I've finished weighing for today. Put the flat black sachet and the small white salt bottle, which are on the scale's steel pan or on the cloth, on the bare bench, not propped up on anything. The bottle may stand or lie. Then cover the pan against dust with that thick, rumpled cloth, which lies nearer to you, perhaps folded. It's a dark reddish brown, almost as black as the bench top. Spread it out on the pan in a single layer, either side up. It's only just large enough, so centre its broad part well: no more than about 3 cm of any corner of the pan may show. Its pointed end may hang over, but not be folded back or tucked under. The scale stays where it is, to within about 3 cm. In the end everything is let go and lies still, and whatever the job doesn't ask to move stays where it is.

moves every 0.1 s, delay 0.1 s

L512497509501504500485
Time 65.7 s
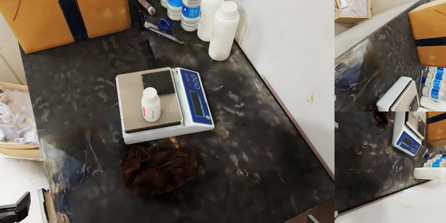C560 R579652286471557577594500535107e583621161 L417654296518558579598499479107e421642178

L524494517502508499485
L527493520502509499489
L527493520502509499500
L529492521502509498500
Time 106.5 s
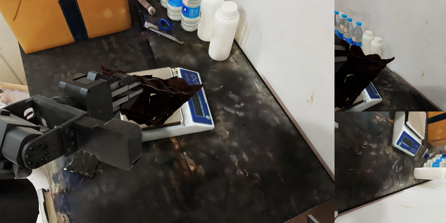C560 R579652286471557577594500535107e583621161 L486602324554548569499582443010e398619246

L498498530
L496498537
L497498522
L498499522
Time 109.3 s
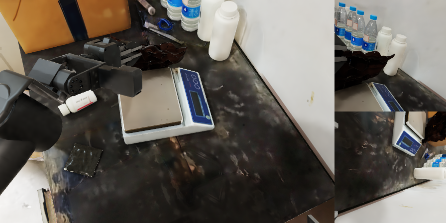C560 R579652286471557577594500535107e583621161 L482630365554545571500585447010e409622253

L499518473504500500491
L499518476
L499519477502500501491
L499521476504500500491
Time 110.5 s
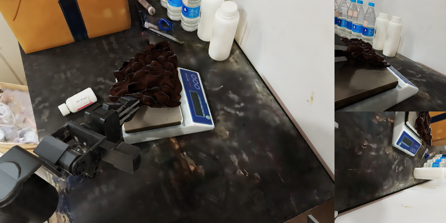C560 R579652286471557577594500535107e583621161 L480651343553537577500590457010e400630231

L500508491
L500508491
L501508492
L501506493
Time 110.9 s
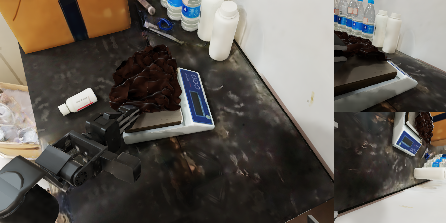C560 R579652286471557577594500535107e583621161 L480654340553536577500591458010e399631228

L501505494501501500491
L500505494
L500506494e501504492
L500506494e502504493
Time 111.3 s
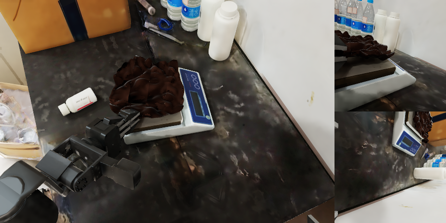C560 R579652286471557577594500535107e583621161 L480656338553535577500591459010e399631227

L500504496
L500502498
L501502498
L501502498
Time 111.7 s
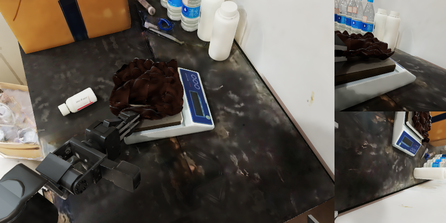C560 R579652286471557577594500535107e583621161 L480656337553535577500591459010e399632226

L500502498
L500502498
L501501498
hold
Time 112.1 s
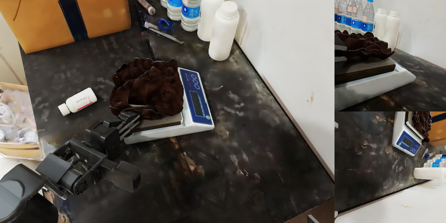C560 R579652286471557577594500535107e583621161 L480656337553535577500591459010e399632226

hold
hold
hold
hold
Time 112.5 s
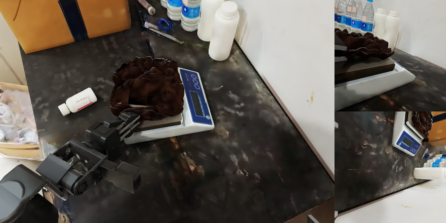C560 R579652286471557577594500535107e583621161 L480657337553535577500591459010e399632225

hold
hold
hold
L500500500501500500519
L500500500501500500519
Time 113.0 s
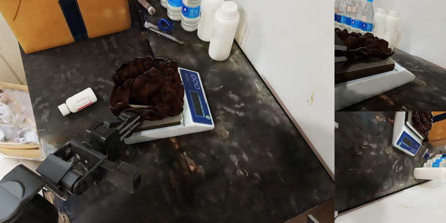C560 R579652286471557577594500535107e583621161 L480657337553535577499591459011e399632225

L500500500500500500515
L499498502
L499498502
hold
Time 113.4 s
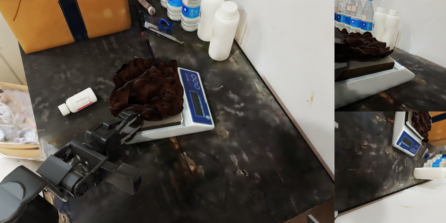C560 R579652286471557577594500535107e583621161 L480657336553535577499591459027e399632225

hold
L497499490
L494499478
L494499470
L495498469
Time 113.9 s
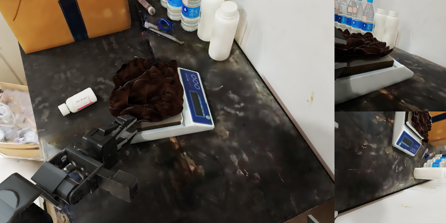C560 R579652286471557577594500535107e583621161 L478656331553535577499591460028e396630221

L496493467
L496490467
L497490471
L499495483
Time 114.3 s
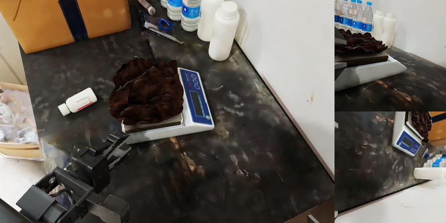C560 R579652286471557577594500535107e583621161 L475653319553535577499591460028e390625213

L500495487
L499494486
L499494485
L500496488
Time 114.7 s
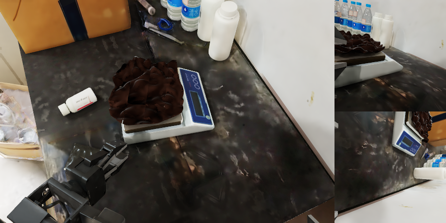C560 R579652286471557577594500535107e583621161 L475651314553535577499591459028e386621209

L500496490
L500497492
L500498493
L500498493
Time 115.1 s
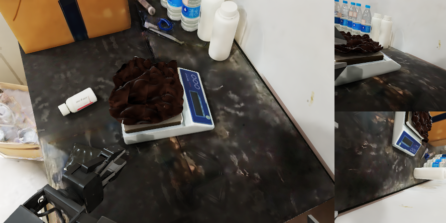C560 R579652286471557577594500535107e583621161 L474649310553535577499591459028e385618208

L500497493
L500497493
L500499496
L500500498
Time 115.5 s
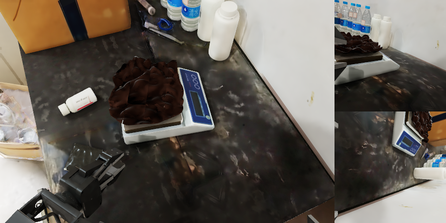C560 R579652286471557577594500535107e583621161 L474648308553535577499591459028e383617207

hold
hold
hold
hold
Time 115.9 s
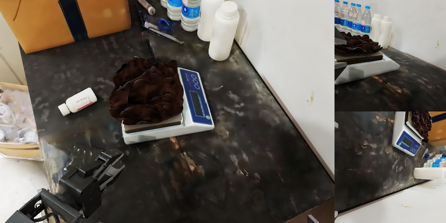C560 R579652286471557577594500535107e583621161 L474648308553535577499591459028e383616206

hold
hold
hold
hold
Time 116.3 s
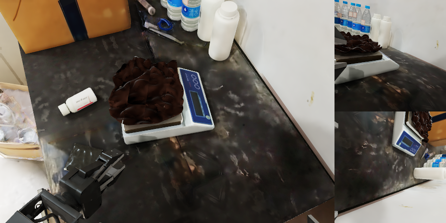C560 R579652286471557577594500535107e583621161 L474648308553535577499591459028e383616206

hold
hold
hold
hold
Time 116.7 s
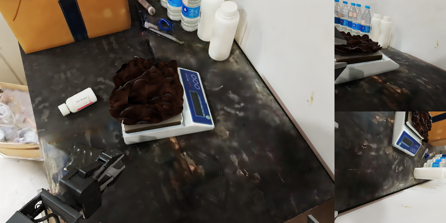C560 R579652286471557577594500535107e583621161 L474648308553535577499591459028e383616206

done
